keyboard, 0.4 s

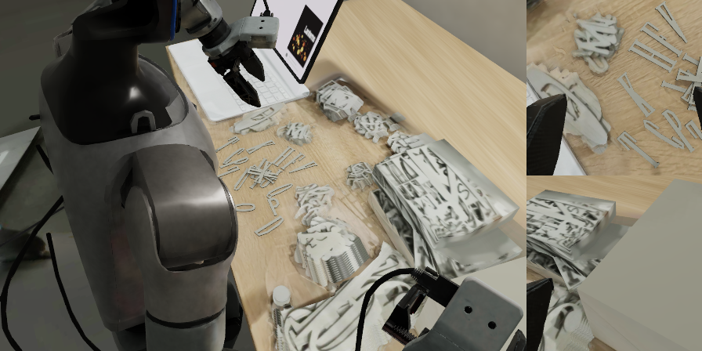R 206 451 237, 59 31 74, 77 6 -64, 82. L -9 503 661, 55 84 -6, -14 2 -99, 64. Camera 622, 0 73 68, 100 0 0

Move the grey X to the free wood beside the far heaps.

L> d8 f32 s38 i2 e8 j5 x1
